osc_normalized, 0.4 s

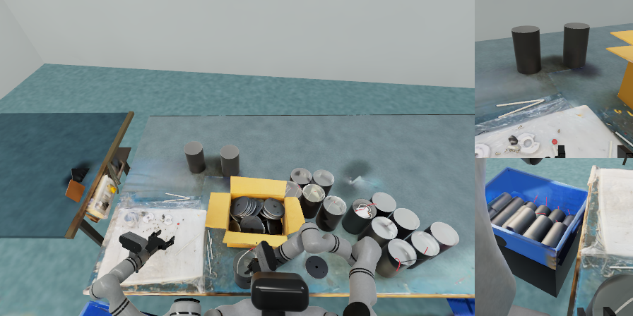R 184 57 163, -17 59 -79, 96 28 0, 26. L 338 417 153, 77 -32 -56, -38 -92 0, 64. Camera -94 77 1181, 65 3 -76, 3 -100 -2

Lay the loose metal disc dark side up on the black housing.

[0.053, -0.268, 0.194, 0.153, -0.014, 0.016, -0.06, 0.000, 0.000, 0.000, 0.000, 0.000, 0.000, -1.00]
